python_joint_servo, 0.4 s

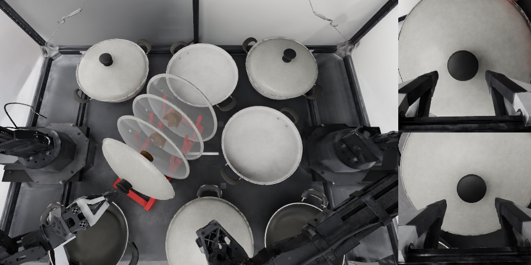R joints 32 20 -12 -2 71 3, -260 -41 172, -9 16 -98, 86 50 0, 56. L joints -70 -2 47 63 84 -29, -133 214 165, 54 -74 -40, 2 48 -87, 56. Camera -124 -4 691, 28 0 -96, 0 -100 0
right.servo_j([0.561, 0.350, -0.202, -0.034, 1.235, 0.052])
right.gripper.move(0.056)
left.servo_j([-1.224, -0.031, 0.815, 1.099, 1.466, -0.501])
left.gripper.move(0.056)

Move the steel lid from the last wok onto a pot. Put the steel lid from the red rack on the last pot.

right.servo_j([0.555, 0.409, -0.168, -0.030, 1.154, 0.048])
right.gripper.move(0.057)
left.servo_j([-1.105, -0.033, 0.817, 1.106, 1.364, -0.450])
left.gripper.move(0.057)
